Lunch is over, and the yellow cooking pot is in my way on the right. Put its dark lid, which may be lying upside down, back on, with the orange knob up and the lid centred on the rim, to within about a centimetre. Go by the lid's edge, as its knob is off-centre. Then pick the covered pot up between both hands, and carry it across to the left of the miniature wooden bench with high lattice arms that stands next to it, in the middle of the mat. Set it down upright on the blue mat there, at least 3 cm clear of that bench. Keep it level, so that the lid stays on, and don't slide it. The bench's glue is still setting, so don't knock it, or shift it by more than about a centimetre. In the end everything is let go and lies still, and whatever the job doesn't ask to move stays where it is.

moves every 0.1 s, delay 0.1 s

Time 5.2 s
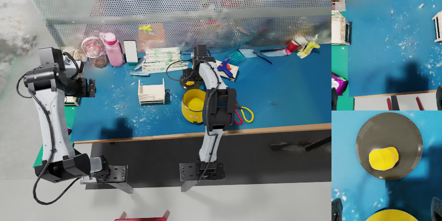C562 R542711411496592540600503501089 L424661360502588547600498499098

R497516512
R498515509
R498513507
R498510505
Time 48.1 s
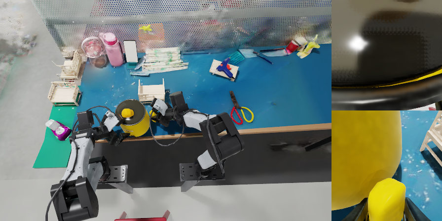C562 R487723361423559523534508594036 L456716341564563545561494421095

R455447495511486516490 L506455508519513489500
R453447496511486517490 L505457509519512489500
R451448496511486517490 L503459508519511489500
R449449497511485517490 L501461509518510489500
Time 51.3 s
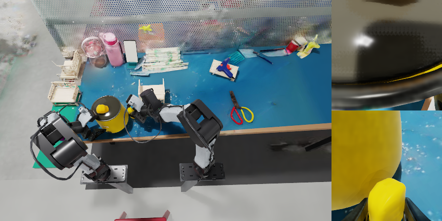C562 R458724367424561524536507593036 L427718348566561544558495419094

R455443496513487520490 L512472509510501488500
R452444499513487520490 L508474513510501488500
R452444498513487520490 L509474513510501488500
R453444498513487520490 L510474512509501488500
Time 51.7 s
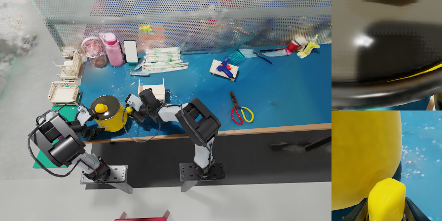C562 R457724368425561525536507593036 L425718349566561544558495419094

R451445498513488521490 L508476514509501488500
R451445498513487521490 L508476513509501488500
R452444498513487521490 L509475513509501488500
R454443496513487521490 L512474510509500488500
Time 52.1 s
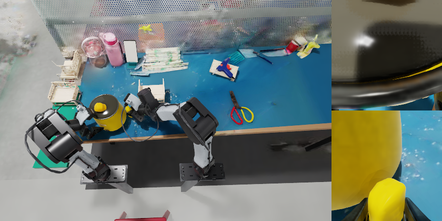C562 R455725369425561525537507593036 L424719350567561543557495418094

R455442495514487521490 L513473509509500488500
R455442495514487521490 L513473509509500488500
R455442495514487521490 L513473509509500488500
R453447499513487521490 L511478513509500488500
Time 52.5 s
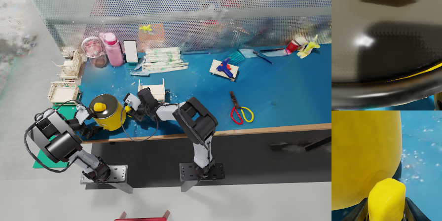C562 R455725370425561526537507592036 L423718351566561544557496418094

R451452502513486521490 L509484517508500487500
R451456503512486520490 L509488518508501487500
R453459502512486520490 L511491517508501487500
R456459498512486520490 L515490513507501487500
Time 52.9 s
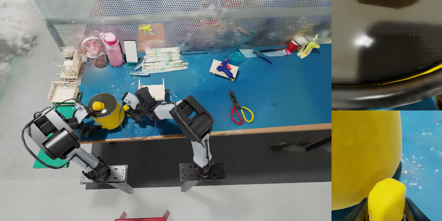C562 R452727372425561526537506593036 L421721353566561544557497418094

R458458497512487521490 L517489512508501487500
R463462495510488518490 L517489508505501488500
R467467493508488515490 L517491504503501490500
R475474496506491512490 L514492502502501492514
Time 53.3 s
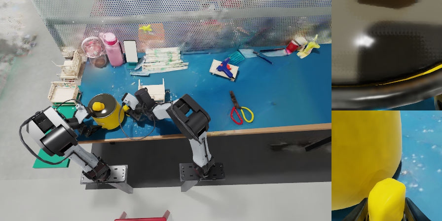C562 R452730373425560527538506592036 L420724354566561544557497418094

R481481498505493509490 L511494502502501494505
R484485500504495508490 L508495501502501495500
R488489501503496506490 L506497500501500496500
R488489501503496506490 L506497500501500496500
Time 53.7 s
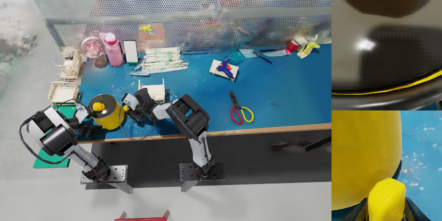C562 R452730373425561527538506592036 L420724354566561544557497418097

R491493502503497505490 L504498500500500497500
R493496503502498504490 L503499500
R496498504502499503490 L502500500500500498500
R497500504501500502490 L501501500500500499500
R498501505 L500501500
R498501505501500501514 L499501499
R498501505501500501514 L499500499
R498501505501500501513 L498498498
R499503504 L498496497
R499503504 L498496497
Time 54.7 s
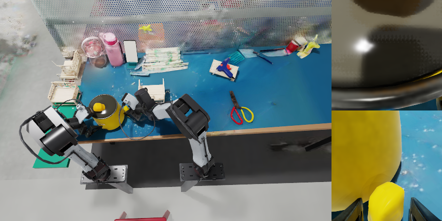C562 R451730373425560526537506593048 L420724355566561544556499417098

R499503504 L499496497
R499503504 L500497497498499497500
R499503504 L501498496497499497500
R500502503 L501498496497499497500
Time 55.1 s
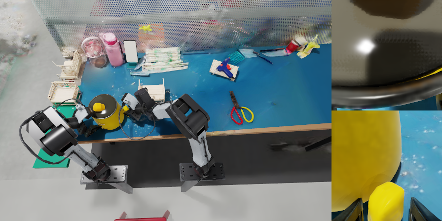C562 R451730373424560526537506593048 L419723355566561544555501417098

R501502503 L501498496497499497500
R502502502 L501498496497499497500
R502502502 L501499497498499498500
R502502501 L502500498
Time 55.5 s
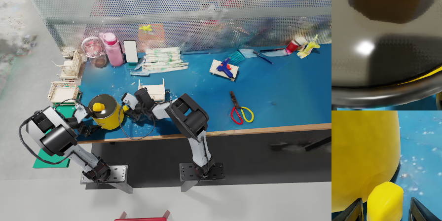C562 R451730374424559527537506593048 L419723354566561544556499417098

R502502501 L501501499
R502501501
R502501501
R502501501
R502501501
R502501501
R504499500 L499499498
R507497499 L498496498
R513492495 L494490495
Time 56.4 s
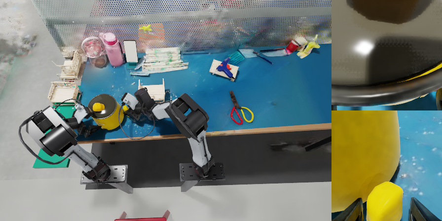C562 R451730374424559527537506593048 L419723354566561544556497417098

R519486492 L490483493
R529476487 L485472490499500503500
R536466485 L484464487497499505500
R540458482 L486455484494498508500
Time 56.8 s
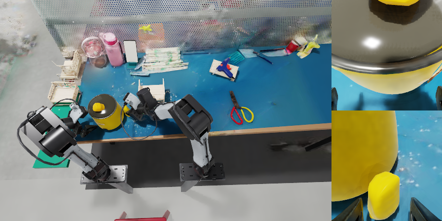C562 R455727373424559527538505593048 L415718353566561545559496419098

R542457479 L487448482493497511500
R541463477498498498500 L489449482491496511500
R540470475496498497500 L491454481490495509500
R532483477495498497500 L495468483490496506500
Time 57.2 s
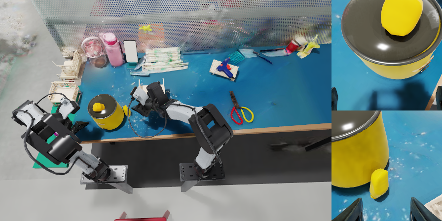C562 R465710371423555531538502592048 L409703350557568546562501422098

R526494478494498496500 L498478486491497504500
R518504481494498496500 L500488489493498502500
R513508483494498496500 L500493492496499502500
R510508486495499497500 L500495494497499503500
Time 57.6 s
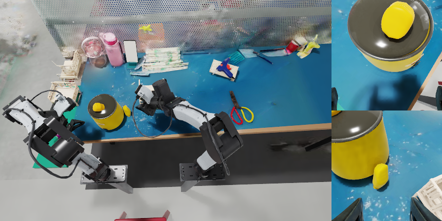C562 R470704369423557529538503593048 L408697348554572542564496424098

R509505488496499498500 L500495496499500503500
R508504489497499499500 L499495497499500504500
R507503490 L499495497500500504500
R506502492 L499495498500500504500
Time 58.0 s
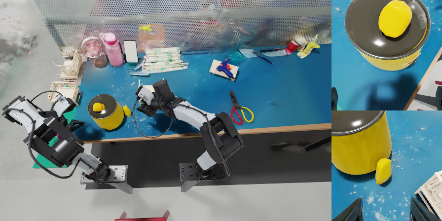C562 R472706367424558527537505593048 L408697347554573541565495424098

R503500495 L499496499
R502500498 L499498500
hold
hold
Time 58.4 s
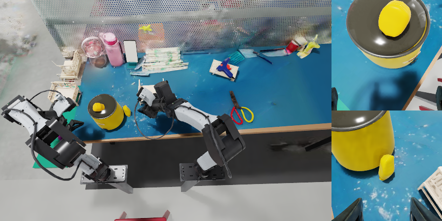C562 R473706365424559526537506593048 L408696346552575541565497424098

hold
hold
hold
hold
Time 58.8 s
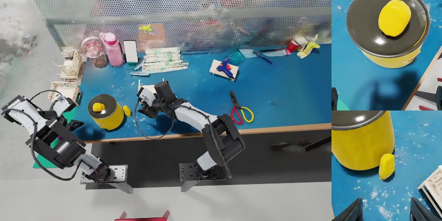C562 R473706365424559526537506593048 L408696346552575541565497424098

hold
hold
hold
hold
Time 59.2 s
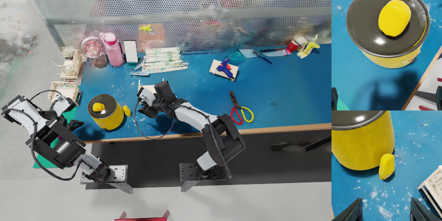C562 R473706365424559526537506593048 L408696346552575541565497424098

hold
hold
hold
hold
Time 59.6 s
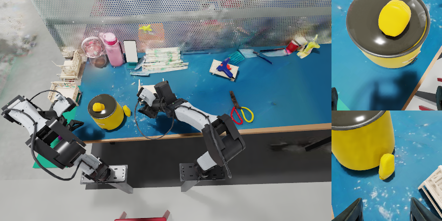C562 R473706365424559526537506593048 L408696346552575541565497424098

done
